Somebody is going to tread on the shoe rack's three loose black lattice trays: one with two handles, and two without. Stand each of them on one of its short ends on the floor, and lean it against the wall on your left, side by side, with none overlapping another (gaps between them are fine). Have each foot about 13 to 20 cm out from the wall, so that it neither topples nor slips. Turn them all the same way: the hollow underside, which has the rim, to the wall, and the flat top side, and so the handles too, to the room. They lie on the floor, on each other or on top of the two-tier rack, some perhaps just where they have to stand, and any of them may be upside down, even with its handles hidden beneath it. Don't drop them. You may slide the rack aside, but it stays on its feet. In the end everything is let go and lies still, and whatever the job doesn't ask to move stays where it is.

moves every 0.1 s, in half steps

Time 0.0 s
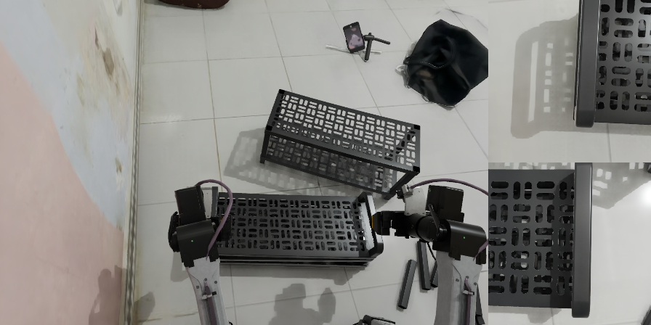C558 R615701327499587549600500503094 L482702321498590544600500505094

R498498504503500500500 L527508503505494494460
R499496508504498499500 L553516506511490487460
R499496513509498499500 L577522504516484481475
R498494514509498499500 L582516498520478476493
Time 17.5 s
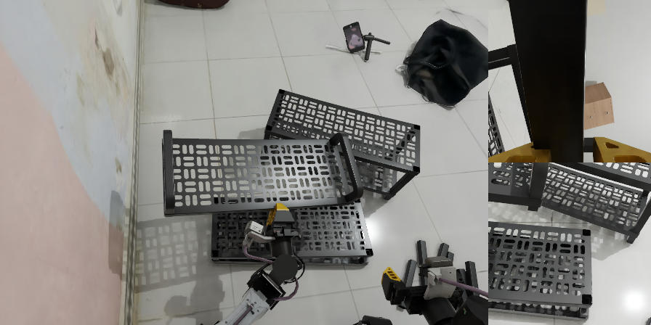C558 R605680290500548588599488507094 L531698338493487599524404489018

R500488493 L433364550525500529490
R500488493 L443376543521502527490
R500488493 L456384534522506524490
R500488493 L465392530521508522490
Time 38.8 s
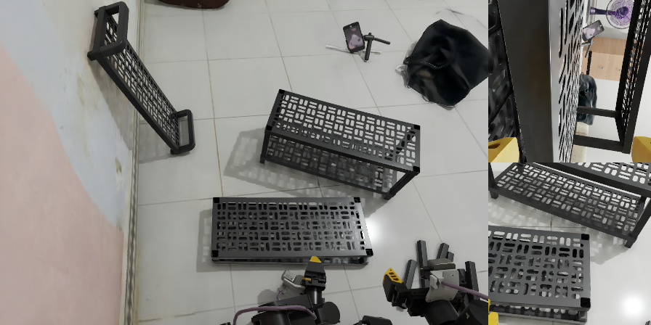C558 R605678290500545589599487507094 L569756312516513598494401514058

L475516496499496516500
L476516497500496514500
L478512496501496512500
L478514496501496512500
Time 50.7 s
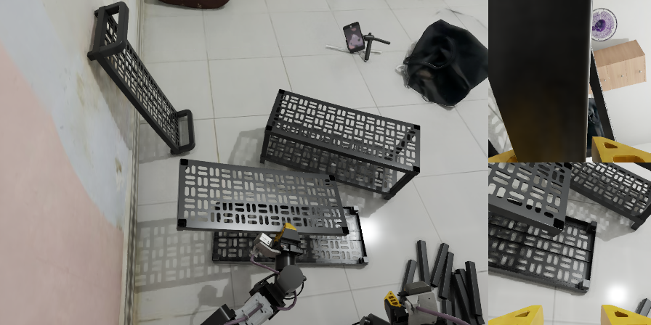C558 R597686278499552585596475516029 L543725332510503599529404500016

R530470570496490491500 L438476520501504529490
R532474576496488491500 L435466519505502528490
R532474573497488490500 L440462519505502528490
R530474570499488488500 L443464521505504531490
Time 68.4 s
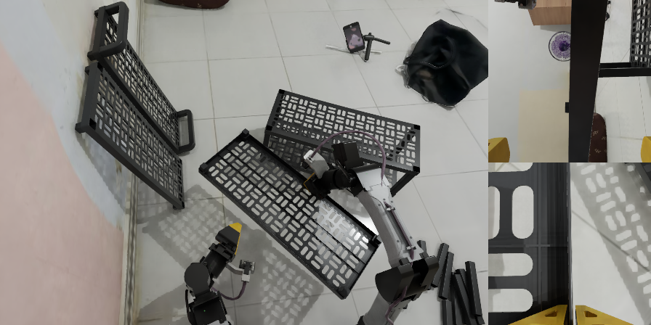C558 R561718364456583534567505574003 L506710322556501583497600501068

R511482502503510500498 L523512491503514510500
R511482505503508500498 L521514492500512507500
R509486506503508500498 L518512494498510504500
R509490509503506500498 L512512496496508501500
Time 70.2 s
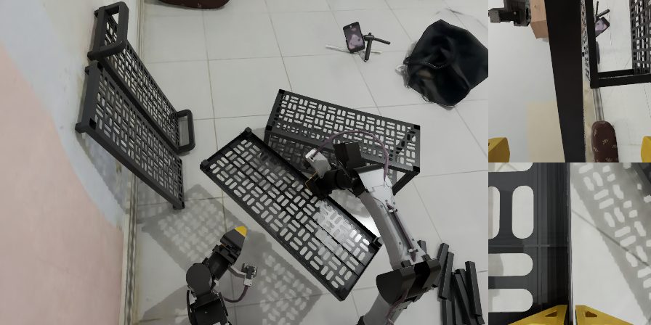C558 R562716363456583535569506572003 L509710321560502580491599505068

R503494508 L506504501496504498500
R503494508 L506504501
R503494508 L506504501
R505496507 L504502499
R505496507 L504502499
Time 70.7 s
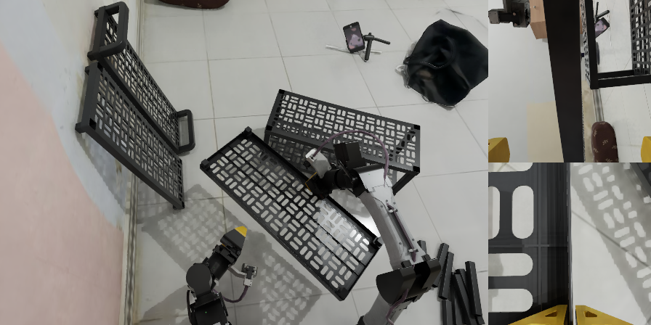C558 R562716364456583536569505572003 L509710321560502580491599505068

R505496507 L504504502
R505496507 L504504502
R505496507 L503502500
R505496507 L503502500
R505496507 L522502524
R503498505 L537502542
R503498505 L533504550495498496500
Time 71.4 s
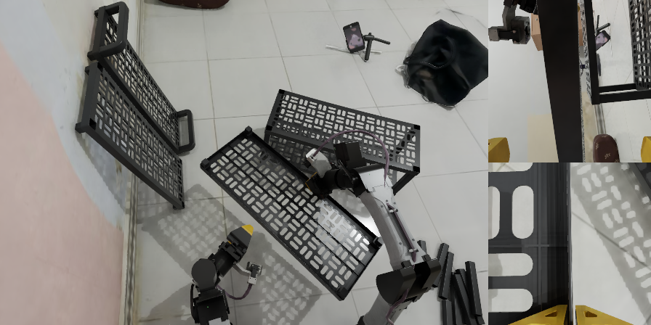C558 R562716364457583536569505572003 L515712323565502576491599505068

R502498503 L520500552495490496500
R502498503 L514490547498490497500
L511484543498492497500
L508478539500492497500
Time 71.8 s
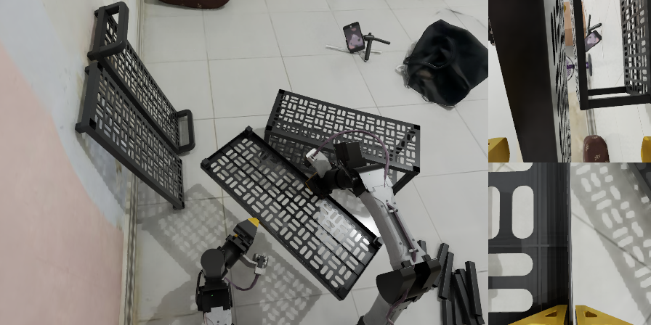C558 R562716364457583536569505572003 L518715328563505577491600501068

L506476533502494496500
L505478528500494497500
L507480527
L509478526
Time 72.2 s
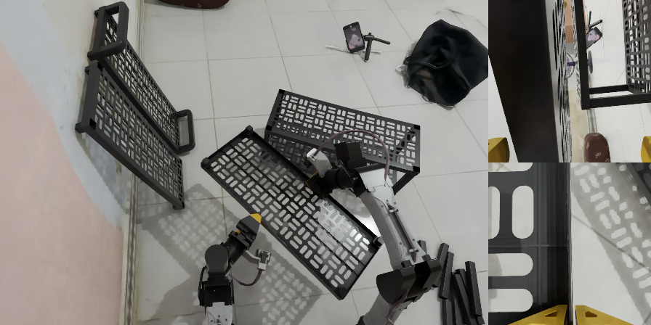C558 R562716364457582537570505572003 L520714331562505578490600501068

L509480526
L506478523
L504476519502498496496
L504476519
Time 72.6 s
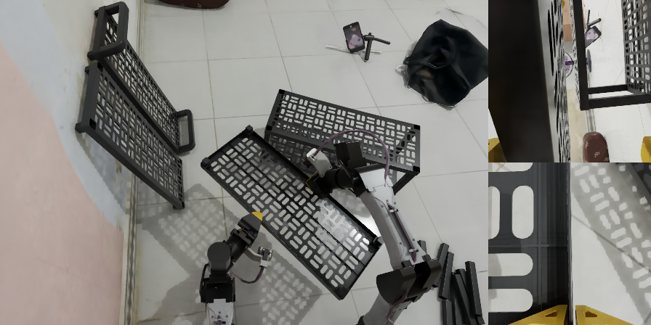C558 R562716364457582537570505572003 L521715333562505579490600501068

L503478518502498496487
L503478515502498496488
L501478512502498496494
L501480512
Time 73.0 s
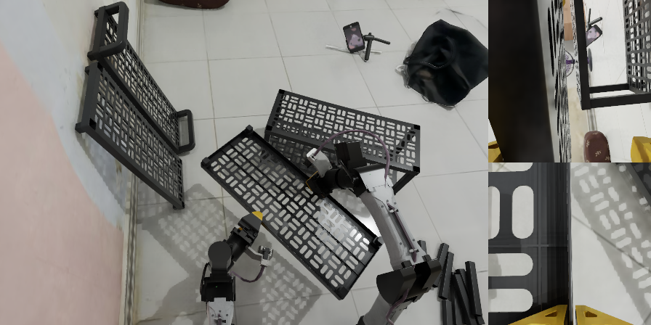C558 R562716364457582537570505572003 L521714333561505579490600501057

L501480512
L501480512
L503480510499500496460
L503480510499500496460
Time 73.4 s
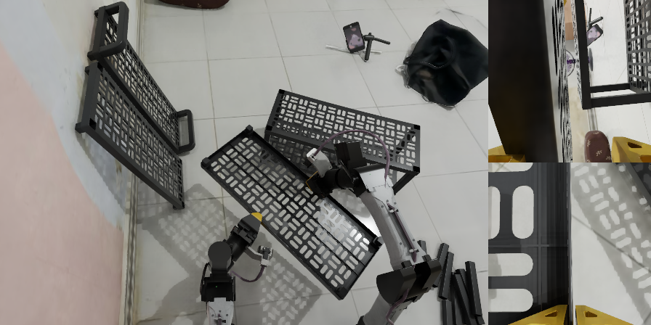C558 R563716364457582537570504572003 L521714334561504579490599502028

L503480510499500496463
L500490510498500497480
R496500498 L500492510499500498483
R496500498 L501492509500500500483
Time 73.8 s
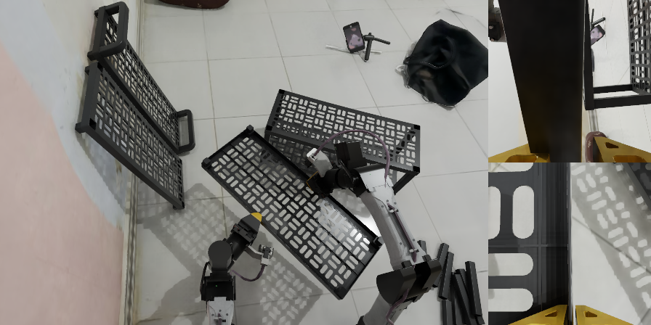C558 R563716365458583537570503571003 L521713334561504579491600502018

R496500498 L500492507500500500483
R496500498 L499492508
R496500498 L500492507
R496500498 L499492508
R496500498 L499492508
R496500498 L499492508
R496500498 L499492508
R496500498 L499492508
R496500498 L499492508
R493500497 L499494506
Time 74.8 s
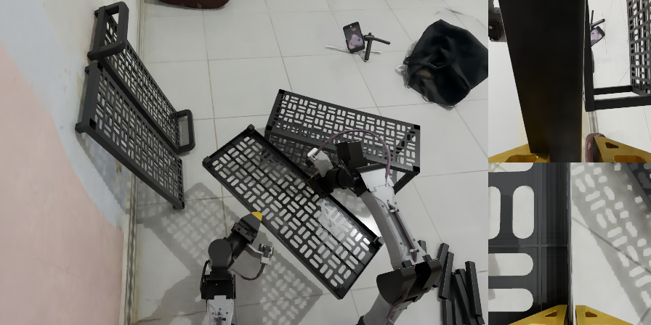C558 R563716365458582538570504571003 L521713334562504578491600502018

R493502497 L498494504
R493500497 L498494504
R496502498 L498494504
R496502498 L498494504
R495502496 L498494504
R495502496 L497494502
R495502496 L498496501
R495502496 L498496501
R495502496 L498496501
R495502496 L498496501
R495502496 L498496501
R495502496 L498496501
R496502498 L498496501
R496502498 L498496501
R496502498 L498496501
R496502498 L498496501
R502506499500498497533 L500488500503500498490
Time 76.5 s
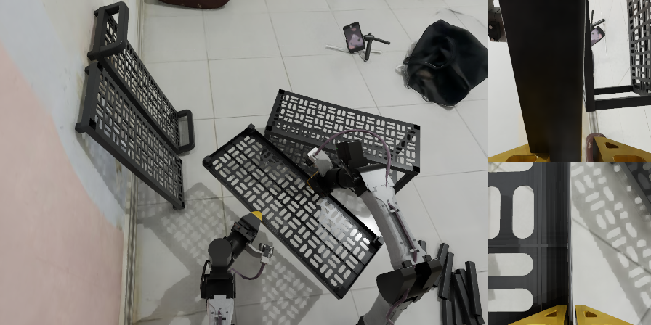C558 R563715365457582538571505571009 L521712335562504578491600501018

R507512503501500494533 L502478499509500499490
R515518507500500490520 L505472497512502499490
R524534513497502482500 L509464491516506501490
R527534510497502482500 L510468490513508501490
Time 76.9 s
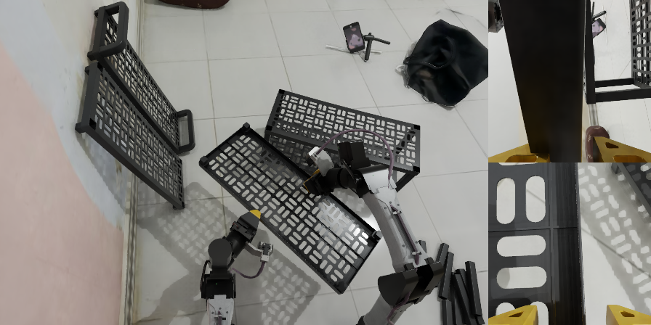C558 R562713364454580539570505571034 L520712336559504581491600502018

R529526506497502482500 L512470489513508501490
R535508497497502482500 L512472489513508501490
R542488490498502484500 L510474490510508500490
R551464488501500484500 L510478490510508500490
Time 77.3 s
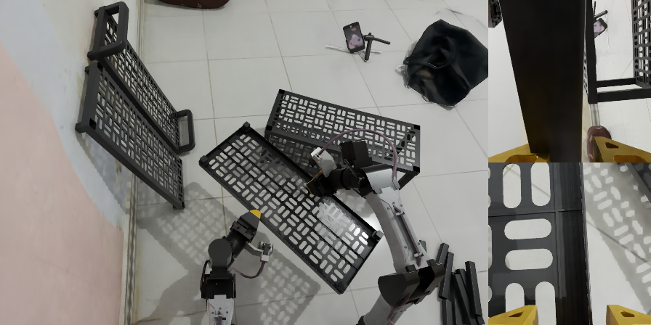C558 R564711362455582536570507571034 L520712336559503581491600502018

R554450483504500485500 L510480490507508500490
R543468494505498487500 L510480490507508500490
R542492504507500485500 L510482490507508500490
R546512509504502485500 L509482491507508500490
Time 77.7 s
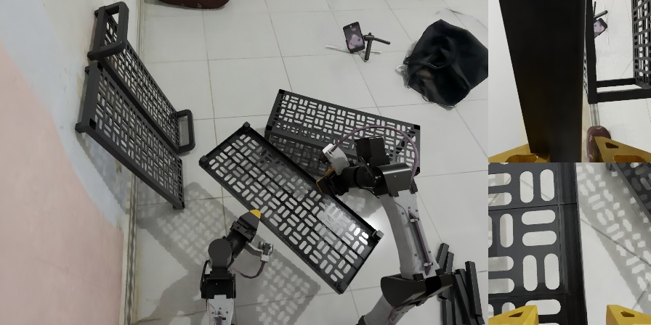C558 R569701359455580540572506569034 L520711336559503581492600502018

R567518508504510485500 L501492484502506499490
R586520507506516484500 L494502477497506495490
R601532504503520480500 L483508463492506489490
R606546503499522478500 L475510451488506484490
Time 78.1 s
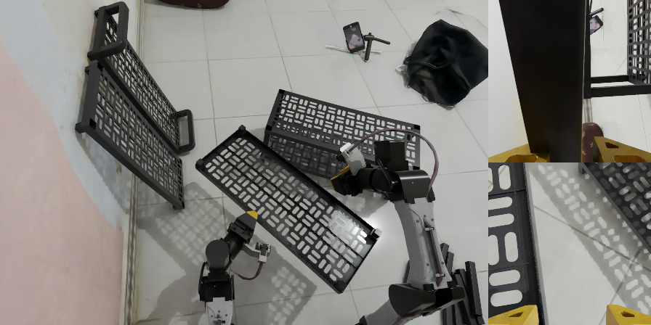C558 R580697358459577549578502562034 L517712334557505582495600498018

R585554506494518477500 L485516452487508485490
R586564500493518476500 L485514444483508476490
R594568497493520473500 L476506436480508468490
R603570486493524473500 L470496433479504461490
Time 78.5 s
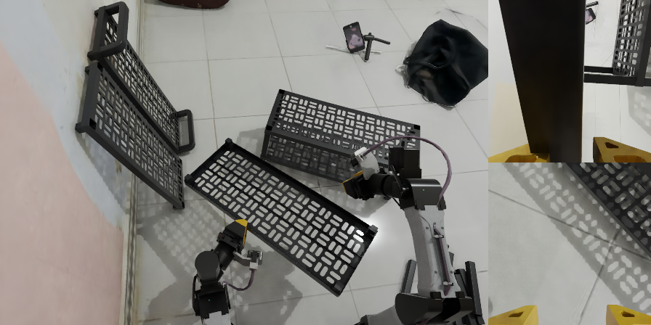C558 R590700357465577553584501554034 L510713328553506584508599488018

R602566481495524472500 L475490437479504456490
R596566476493524473500 L479492443476504456490
R592568474492524471500 L481496450475502454490
R589572473490524473500 L480494458475500454490
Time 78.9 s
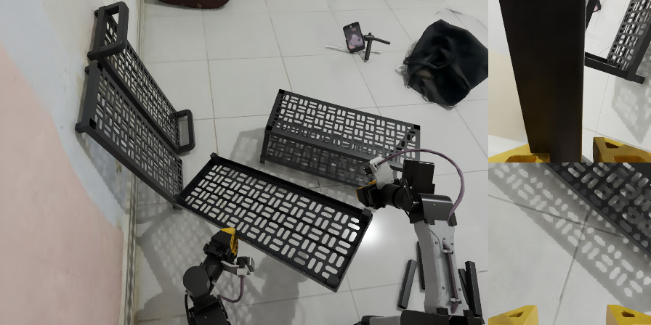C558 R601704353475577559590496543034 L502711321547504588531593479018

R590574470490524473500 L479486461477498455490
R591574469489526474500 L479482463479496456490
R590574468489526474500 L480472465484494457490
R589574466489526474500 L481464467488494459490
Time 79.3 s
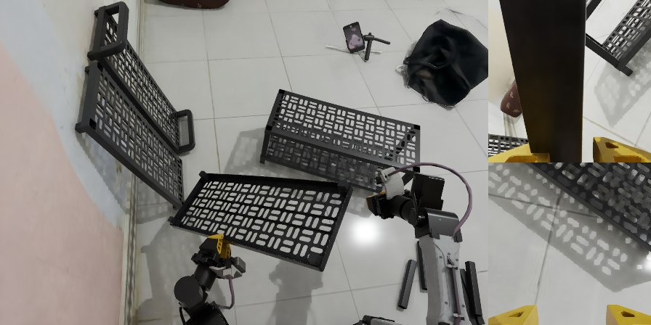C558 R610708348484576563594491534034 L495711317539506592553580472018

R588576464487526475500 L482464468488494459490
R586576463487528475500 L484464467488494459490
R586576463487528475500 L483468470488494459490
R586578458487528475500 L485468472491494460490
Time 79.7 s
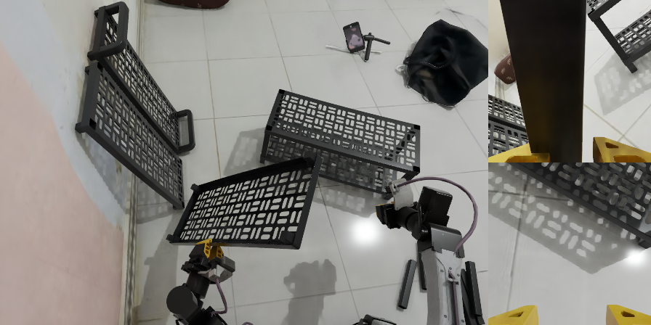C558 R620713343497574567597485520034 L488707312526506596575561475018

R586578458487528478500 L486470470492494461490
R583578455485528479500 L487470472494494460490
R582578454485528479500 L487470472494492460490
R580578453484530477500 L489470474497494461490
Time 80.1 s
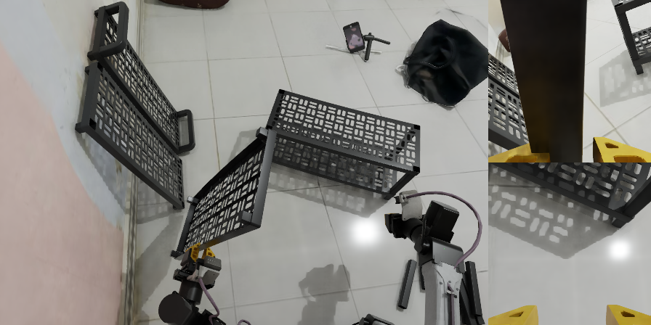C558 R628718338507572569598482509034 L482705309516508598589542482018

R578578451484530477500 L487472475497492461490
R579578449482530478500 L487476478497494461490
R579578446483532480500 L483478480498494460490
R578578444483532480500 L476478483500492463490
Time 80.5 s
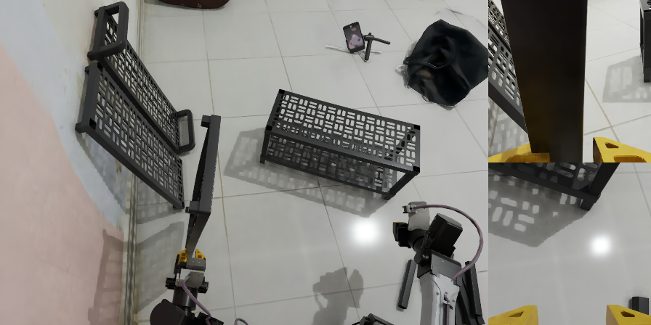C558 R638724332521569570597476494034 L474703305503510599599517496018

R577578443482532481500 L473480483502490462490
R568574444481528484500 L459480480502486464490
R560570450480526485500 L446480480503484466490
R544560461479518488500 L442482480504484478490
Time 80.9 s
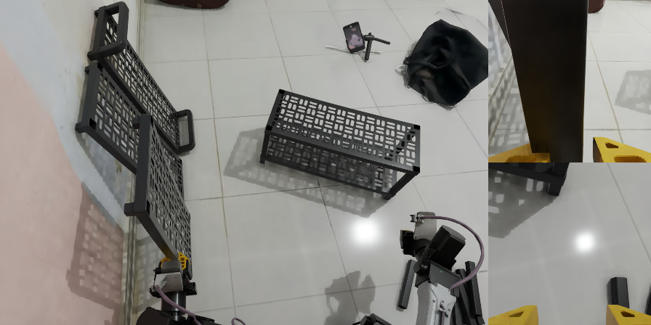C558 R645728327531566568595473483034 L465702302490512599599497510018

R532552470477512489500 L447484481505486487490
R527548476479510491500 L463498490504496492490
R525546477479510491500 L475510496507504495490
R525548477479510491500 L486516500508510497490
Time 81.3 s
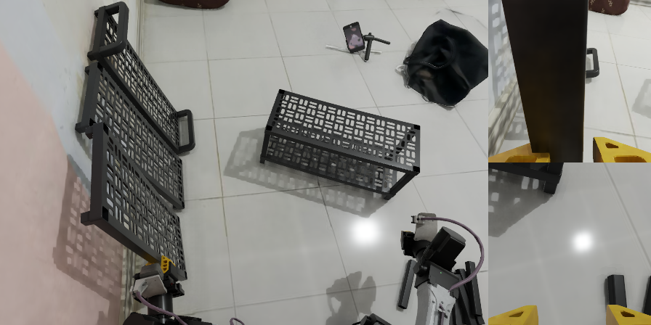C558 R646728326532566568595473482034 L455703300481514597597486521018

R525548477479510491500 L500516500506512498490
R525548477479510491500 L507528503506512491490
R525548477479510491500 L507526503505514494490
R525548477477508492500 L507526503507514495490
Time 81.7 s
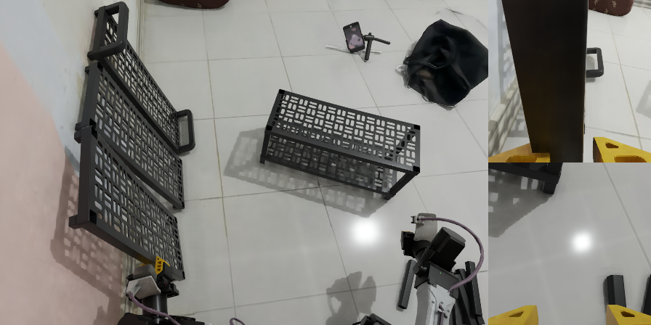C558 R646728326532566568594472482034 L451706300480514597596483522018

R524548475477508492500 L508524501507514495490
R525546477477508492500 L511524502507514495490
R524548478477508492500 L513522501507514495490
R524546478477508492500 L513520501508514497490
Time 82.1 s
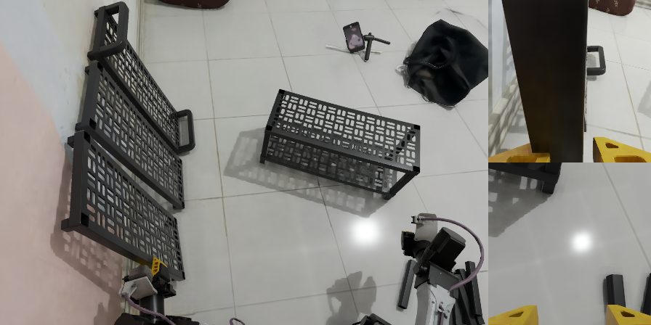C558 R646728326533566568594472481034 L448708300480514597595480523018

R523546477477508492500 L516518501506516498490
R523548477477508492500 L518514502506516498490
R524546478477508492500 L521510502507516500490
R523548477477508492500 L521506502507514503490
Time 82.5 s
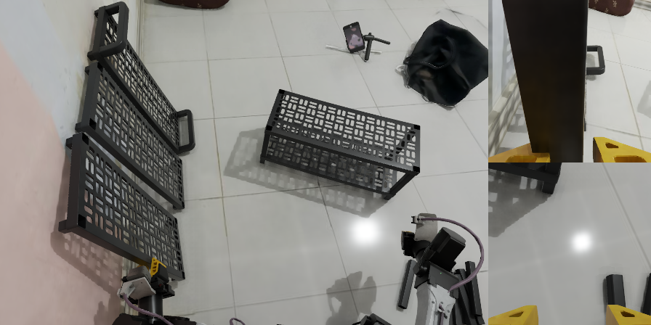C558 R646728326533566568594472481034 L448709300480514597595479522018

R524546478477508492500 L523508501506514501490
R524546478477508492500 L523508501506514501490
R523546477477508492500 L523508501506514501490
R523546477477508492500 L523508501506514501490
R524546478477508492500 L523508501506514501490
R524546478477508492500 L523508501506514501490
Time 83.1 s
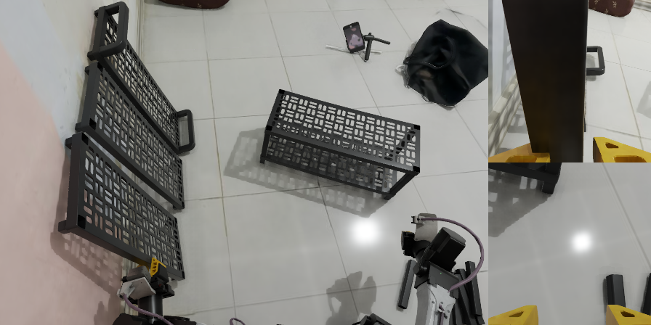C558 R646728326533566568594472481034 L448710300481514597595478522018

R523548477477508492500 L523508501506514501490
R523546477477508492500 L520504500504512502490
R524546478477508492500 L518498502503510505490
R524546478477508492500 L514496502503508505490
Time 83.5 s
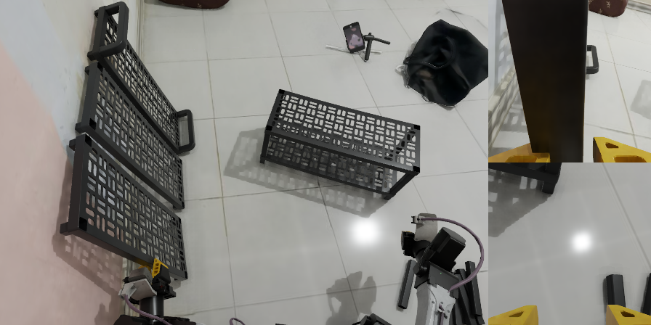C558 R646728326533566568594472481034 L449711300483513598595477519018

R523548477477508492500 L513498501503508505490
R524546478477508492500 L511496502502506503490
R523546477477508492500 L511496502502506503490
R524546478477508492500 L510496500502506503490
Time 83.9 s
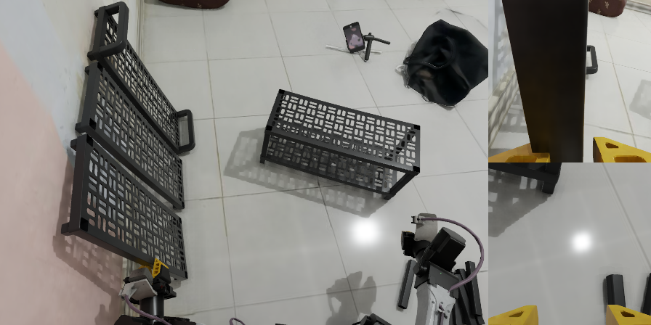C558 R646728326533566568594472481034 L449711300484512598596477519018

R523546477477508492500 L510496500502506503490
R524546478477508492500 L510496500502506503490
R524546478477508492500 L510496500502506503490
R524546478477508492500 L510496500502506503490
R524546478477508492500 L508498501
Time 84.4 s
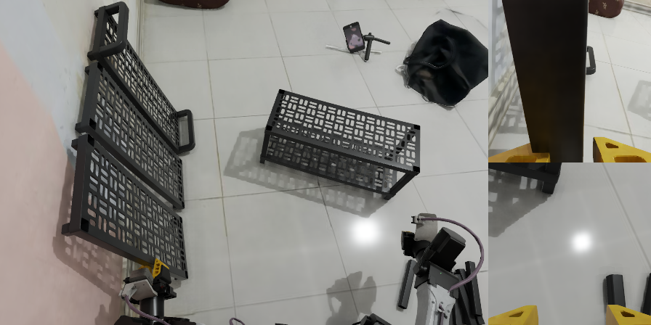C558 R646728326533566568594472481034 L450711300485512598596477518018

R524546478477508492500 L507498503
R521544478480508492500 L507498503
R516532481484506494500 L507498503
R512516489491506494500 L507498503
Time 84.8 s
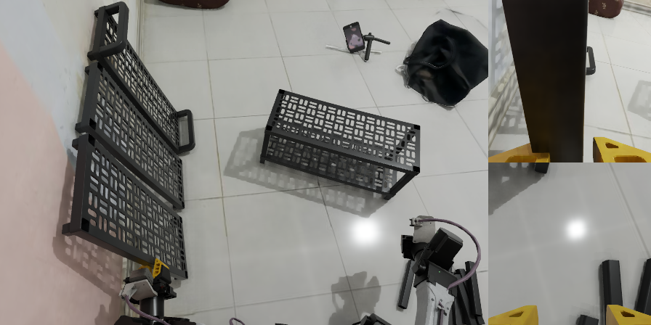C558 R648733324535570563593469482034 L450710300485512598596478518018

R510510493495504496500 L507498503
R508510494495504496500 L506498501
R507508495495502496500 L506500501
R507508495496504498500 L506500501
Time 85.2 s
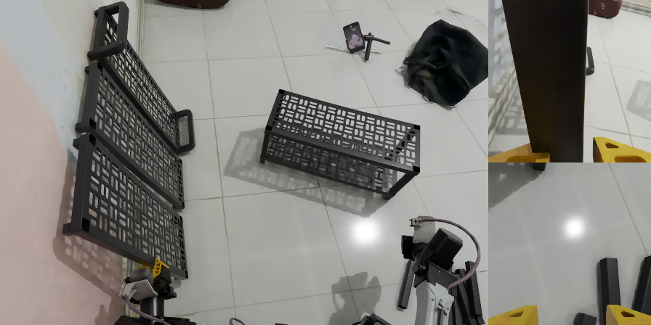C558 R648733324536570562593469481034 L450710300485511598596478517018

R507508495 L506500501
R507508495 L504500502
R507508495 L504500502
R507508495 L502514503502504499490
R507508495 L501530504501506494490
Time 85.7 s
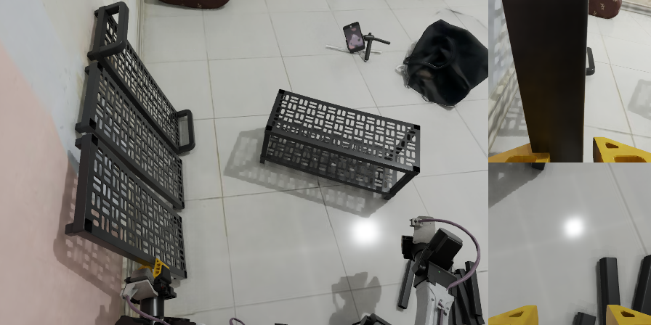C558 R648733324536570561593468481034 L450711300486511598596479516018

R505506497 L498534504500506490490
R503504498 L495530503500506490490
L492524503502504496490
L494522502
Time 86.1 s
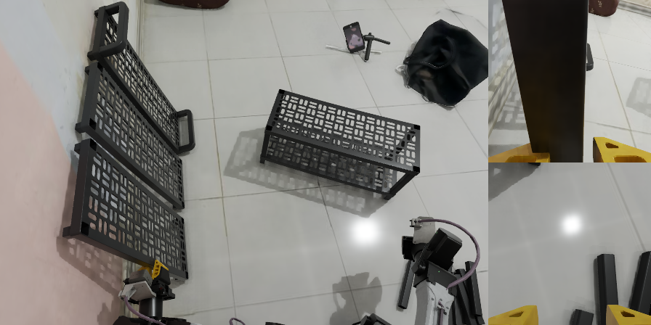C558 R649734323537571560593468481034 L448716300487511599596477515018

L497522502501504494490
L498520501500502490490
L498516501500502490490
L497518500499500491490
